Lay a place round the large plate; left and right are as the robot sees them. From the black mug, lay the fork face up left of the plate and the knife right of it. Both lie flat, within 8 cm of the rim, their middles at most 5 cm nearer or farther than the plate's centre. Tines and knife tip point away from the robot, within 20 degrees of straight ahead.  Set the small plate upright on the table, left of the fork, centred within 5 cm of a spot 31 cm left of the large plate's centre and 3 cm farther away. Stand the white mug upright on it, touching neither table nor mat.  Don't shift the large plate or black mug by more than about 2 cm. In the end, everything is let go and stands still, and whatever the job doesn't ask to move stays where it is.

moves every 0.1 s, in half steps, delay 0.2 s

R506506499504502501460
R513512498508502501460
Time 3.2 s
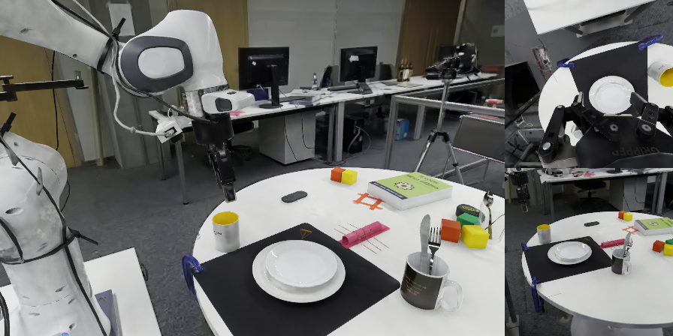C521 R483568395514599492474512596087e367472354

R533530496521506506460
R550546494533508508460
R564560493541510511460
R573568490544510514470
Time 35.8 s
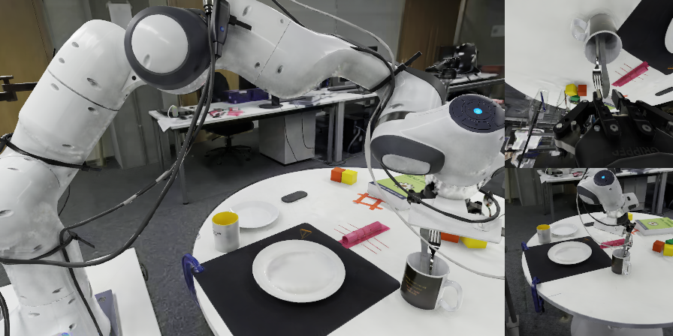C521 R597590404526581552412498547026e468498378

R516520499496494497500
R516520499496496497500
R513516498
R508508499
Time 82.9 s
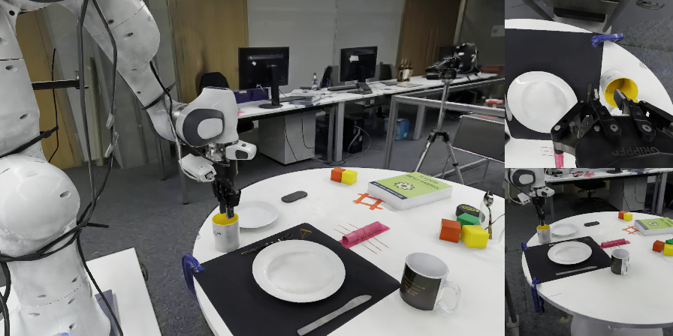C521 R475607446500600500444500583034e415466380

R513506518
R510506512
R505506505
R502502498
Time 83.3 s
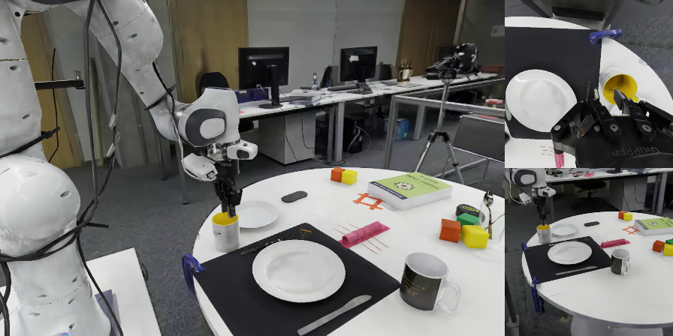C521 R477607448500600500445500584034e416466382

R501498496
R501496494
R499496496
R499496496
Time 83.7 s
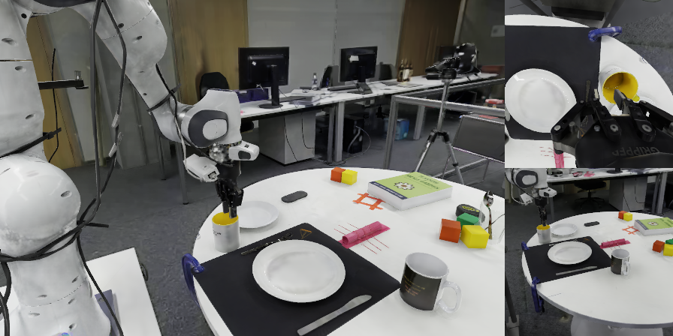C521 R477608449500600499446501584034e418467383

R496496497
R496496497
R496496497
R497496495
R497496495
R497496495
R497496495
R497498495
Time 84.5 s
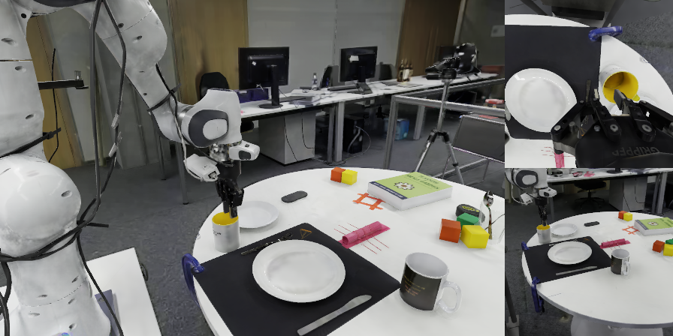C521 R478608449500600499446501584034e418467383

R497500495
R497500495
hold
hold
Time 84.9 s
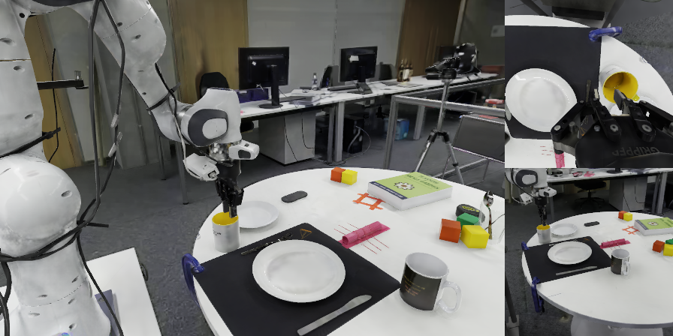C521 R477608449500600499446501584034e417467383

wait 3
R502508502
R504516503
R505536505
R507550505
R509560508
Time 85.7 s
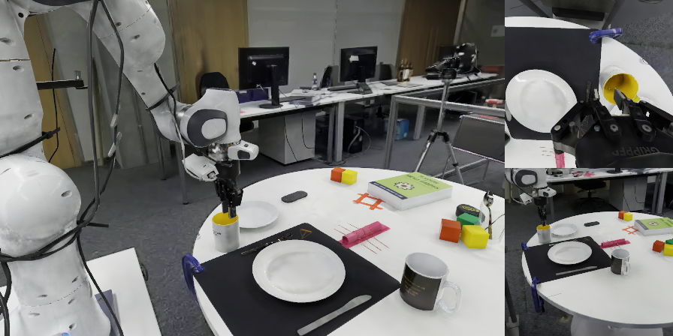C521 R477608448500600499446501584034e417467383

R510562510
R510558510
R510550512
R510540512
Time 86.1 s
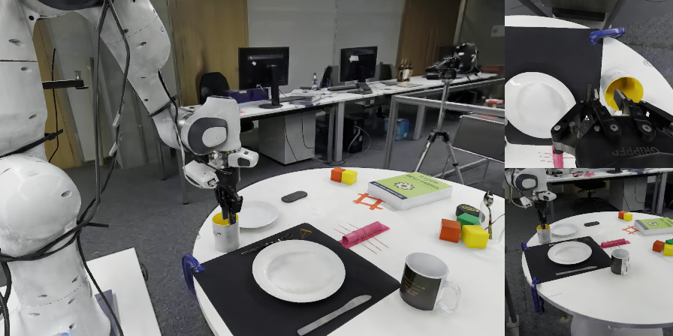C521 R476613448499600498446501584034e420468386

R510534512
R510532512
R510530514
R510530514
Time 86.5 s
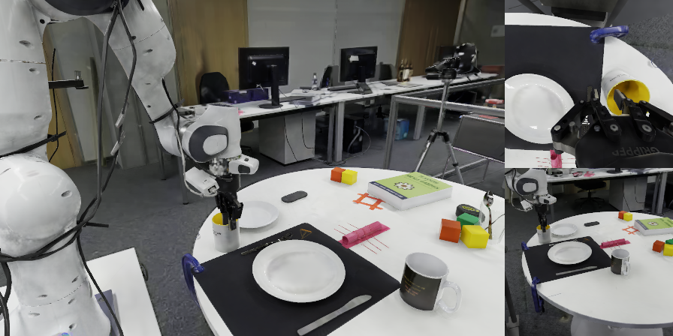C521 R476618447499600498445501584034e422469389

R510528514
R510524514
R510520514
R510518514
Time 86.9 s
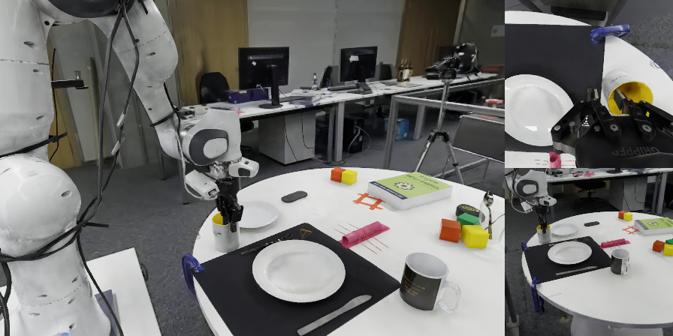C521 R476620447499600498445501584034e423470390

R512516514
R510514512
R507512509
R505506507
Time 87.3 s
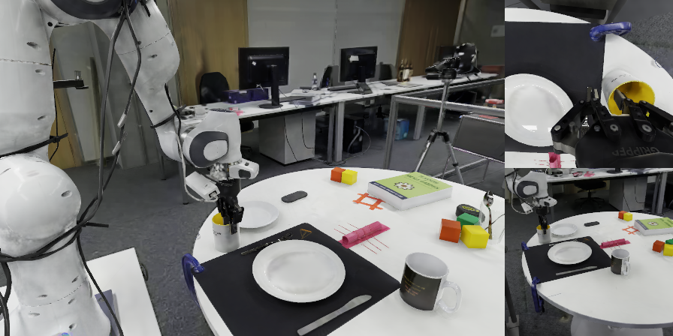C521 R477621448500600499445501584034e424471391

R501502504
hold
R498496500
R498496500
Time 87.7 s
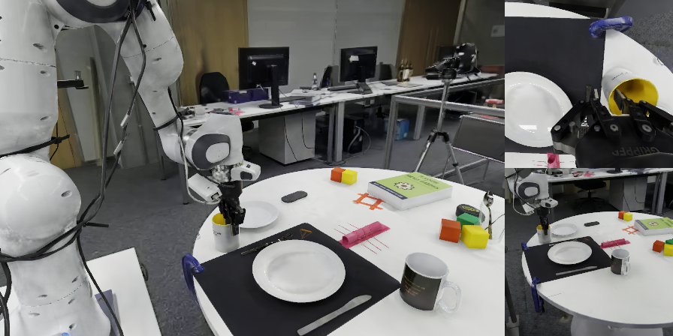C521 R478622449500600499445501584034e426472393

R498496498
R498496498
R498496498
R498496498
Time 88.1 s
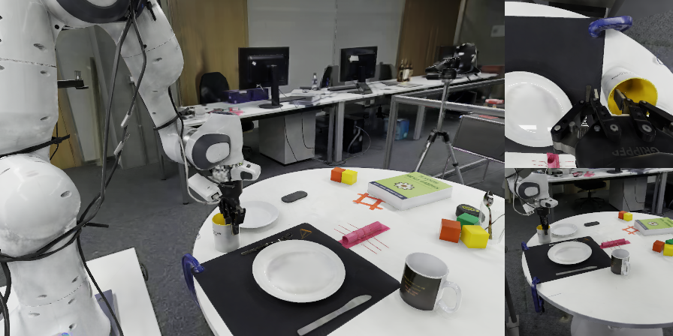C521 R478622449500600499445501584034e426472393

R498496500
R498496500
R498496500
R498496498
R498496498
R498498498
R496498497
R497500495
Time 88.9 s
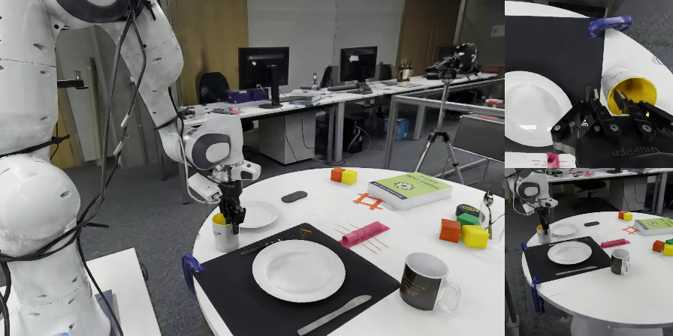C521 R478622449500600499445501584034e426472392

R497500495
R497500495
R497500495500500500466
R496500497500500500466
R498500498500500500469
R500500500500500500479
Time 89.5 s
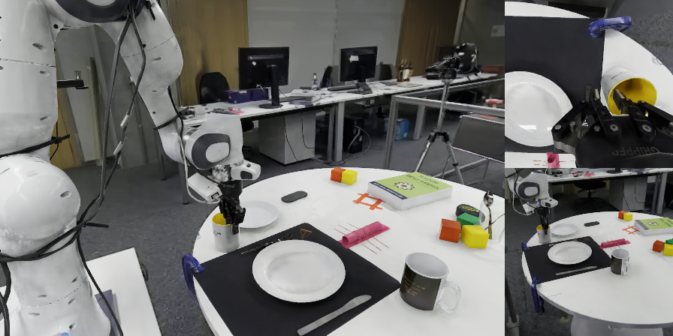C521 R478622449500600499445501584026e426471392

R500500500500500500489
R500500498500500500495
hold
hold
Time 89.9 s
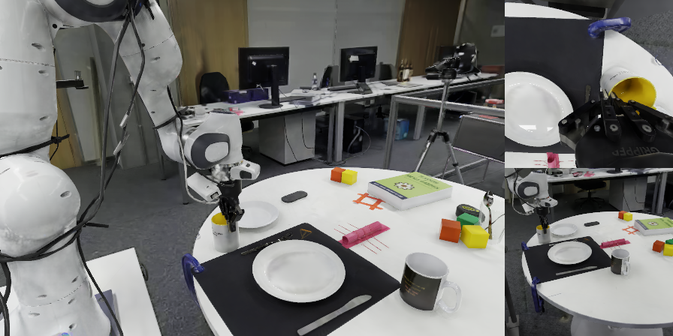C521 R478622449500600500445500584004e425471392

R500488498
R500474498
R502442500
R503412505
R516404527502498498496
R526406549
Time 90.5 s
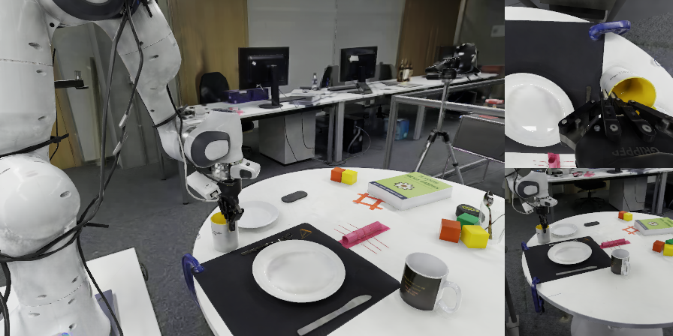C521 R477620448499600499446501584004e424470390

R538434574503494496496
R545462591500494498496
R549486602500494500496
R554502609498494500496
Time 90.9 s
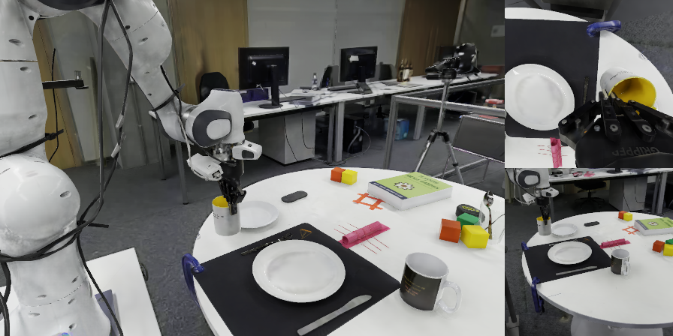C521 R480608453500600500445500583004e420468386

R558512613498494500496
R559516616498494500496
R561516616498494500496
R561514616498494500496
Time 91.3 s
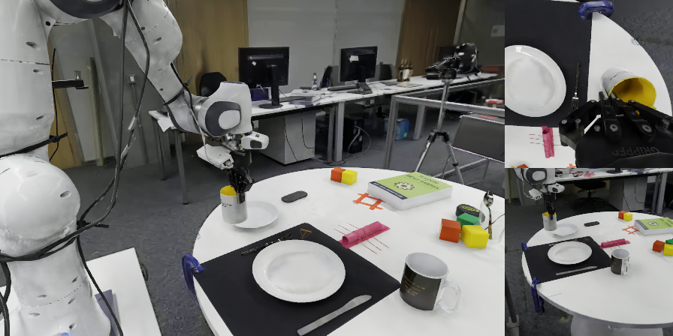C521 R485606465500600501442500582004e424471391

R559518616498492500496
R558522611496492497496
R546522589496494497496
R538538572
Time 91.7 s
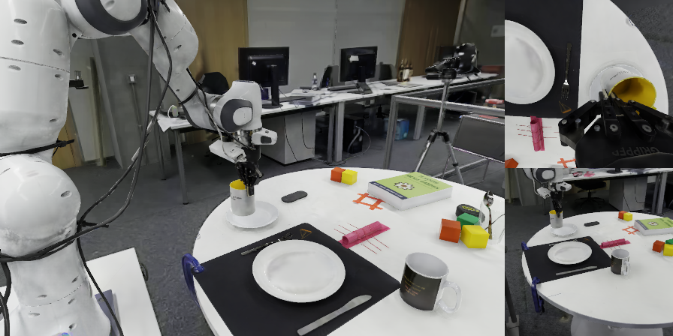C521 R492606478499600501440499580004e430476400

R531546556
R527548545
R522548538
R519542534
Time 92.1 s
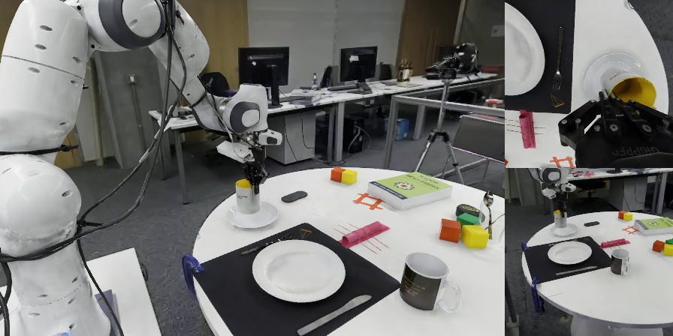C521 R496610485499600500439499579004e435482406

R515536529
R515530529
R516526527501498494496
R514526527501498494496
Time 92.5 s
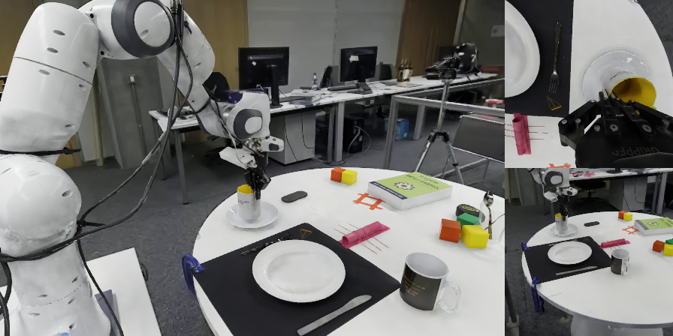C521 R496616487498600499439499579004e437485409

R514524527501498494496
R514522527501498494496
R514522527501498494496
R514518525501498494496
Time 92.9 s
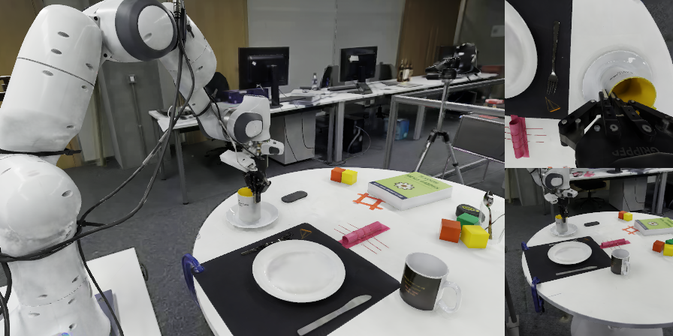C521 R496618487498600499439499579004e438486410

R514514525501498494496
R514510525501498494496
R514508525501498494496
R514508525501498494496
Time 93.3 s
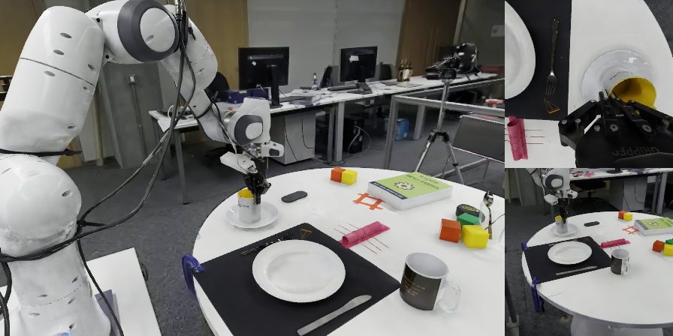C521 R496620487497600499439499579004e438487410

R510508522
R507508515
R505506509
R502502502
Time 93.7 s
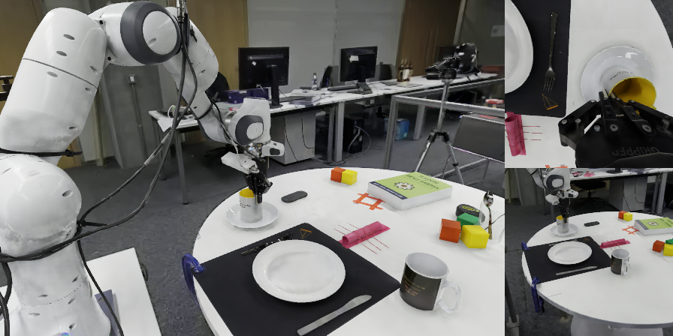C521 R498620489499600499437500578004e439488411

hold
R499502496
R499502496
R499502496
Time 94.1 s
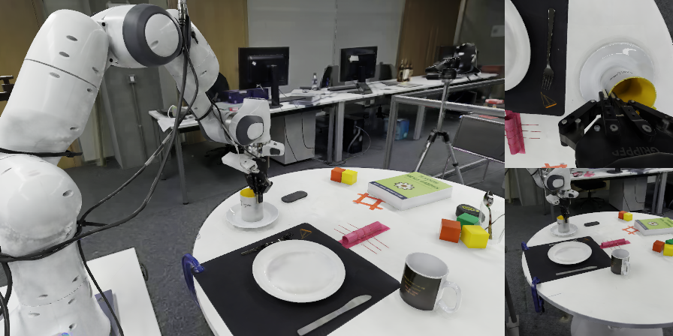C521 R498620490500600500438500578004e439489412

R499502496500500500526
R499502496500500500526
R499502496500500500524
R499502496500500500515
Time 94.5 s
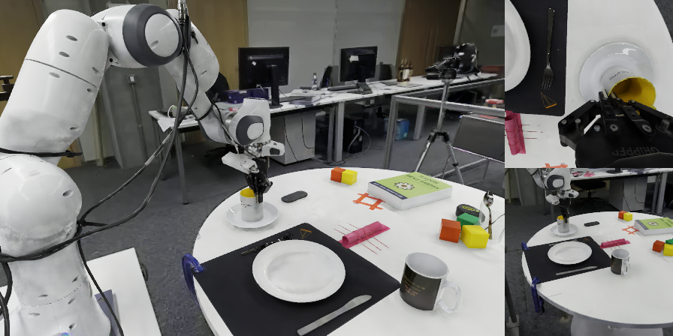C521 R498620491500600500438500579010e439489412

R499494496500500500505
R499486496
R499448496
R499408496
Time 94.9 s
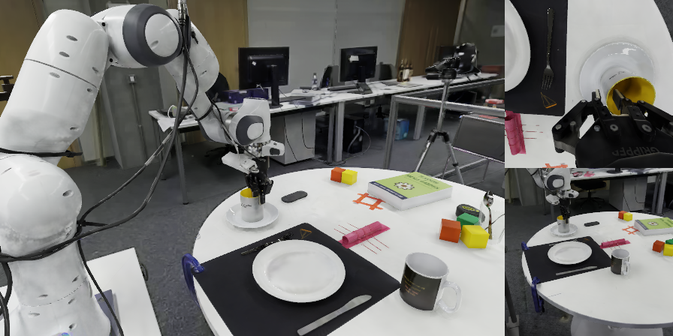C521 R498620491500600500438500579030e439489412

R497384493
R493374491
R492406488
R490442486
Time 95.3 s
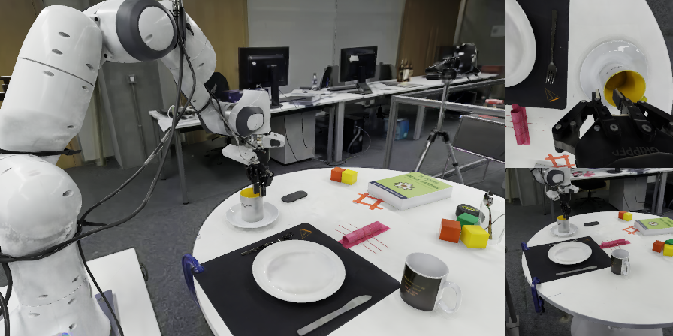C521 R499611492501600501438500579030e437486410

R490474488
R490492488
R490496488
R490496488
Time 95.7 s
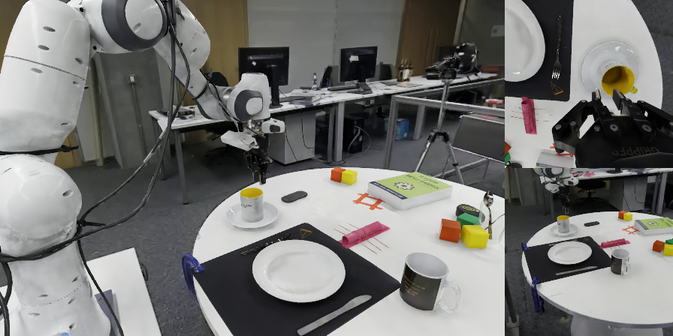C521 R499602491502600501438500579030e434482406

R492496490
R493494493
R495494495
R496494497
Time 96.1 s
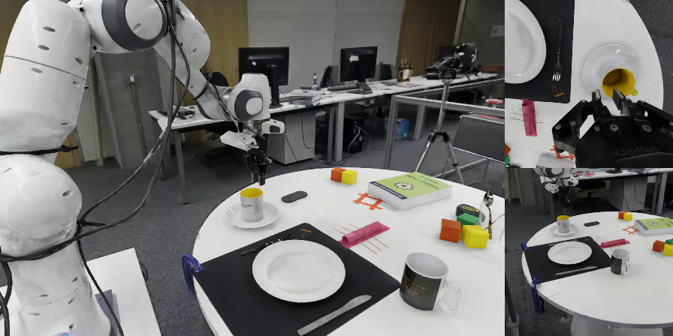C521 R499603490501600499438501579030e434482406

R496494497
R496496499
hold
hold
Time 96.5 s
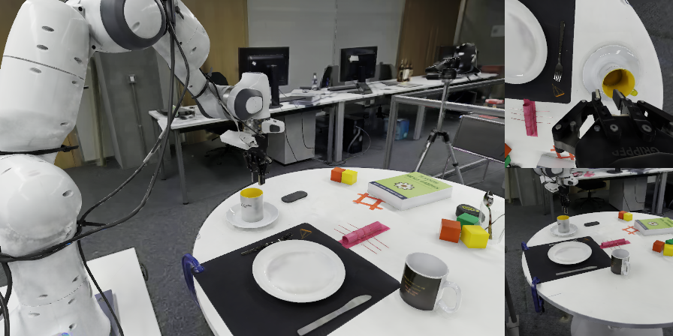C521 R498602490501600499438501579030e434482406

hold
hold
hold
hold
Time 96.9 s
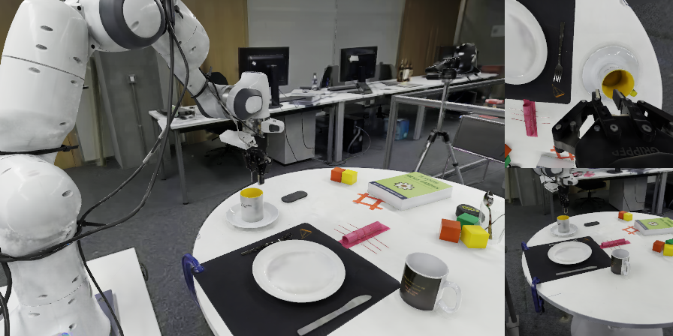C521 R498602490500600499438501579030e434481406

hold
hold
hold
hold
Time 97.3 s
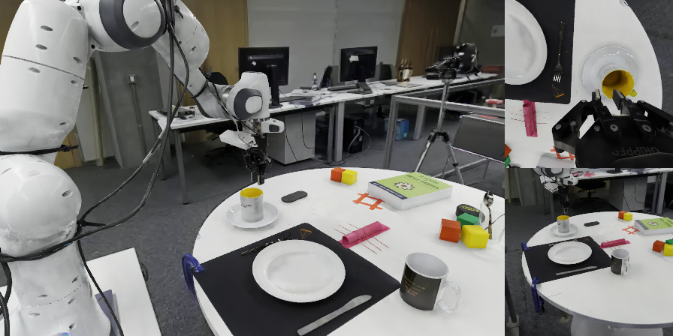C521 R498602490500600499438501579030e434481406

hold
hold
hold
hold
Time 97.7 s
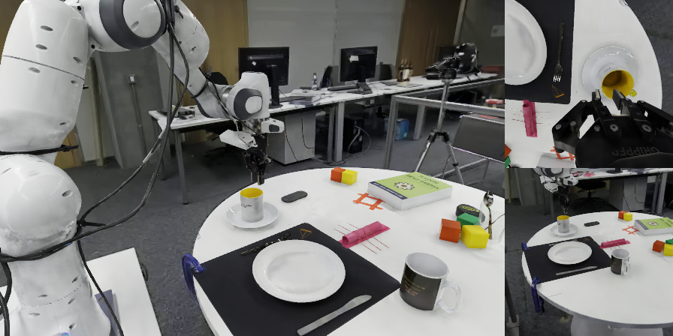C521 R498602490500600499438500579030e434481406

hold
hold
hold
hold
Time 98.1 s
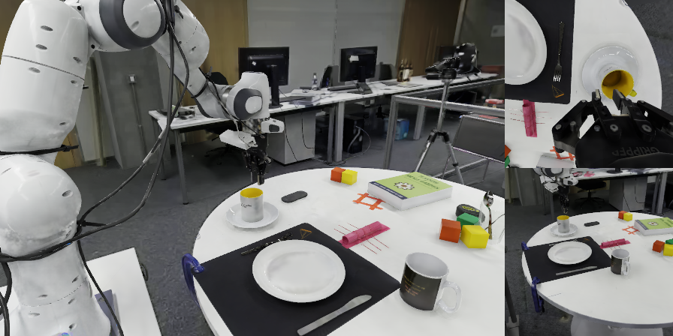C521 R498602490500600499438500579030e434481406

done
